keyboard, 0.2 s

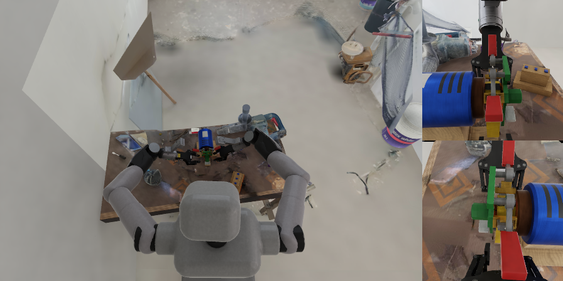R -5 1193 616, -74 67 -6, -9 0 100, 34. L -110 1200 607, 87 49 8, 9 0 -100, 34. Camera 1292, -2 85 52, 100 3 0

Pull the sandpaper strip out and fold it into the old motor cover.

R> a2 f4 L> d3 f3 w1
